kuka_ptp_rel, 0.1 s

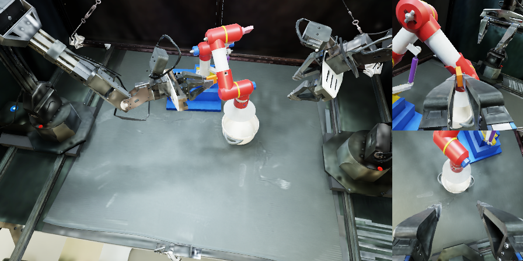R joints -15 -47 40 1 57 0, 58 -222 266, 15 60 -78, 97 -24 1, 56. L joints -7 3 42 -44 -55 15, 71 -8 238, 45 -89 0, -86 -44 26, 7. Camera -426 -59 777, 53 9 -84, 15 -99 -2

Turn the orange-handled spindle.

R: GRIP(57.6)
L: PTP_REL {A1 0.08, A2 -0.01, A3 0.07, A4 0.08, A5 -0.06, A6 -6.13}
L: GRIP(0.0)
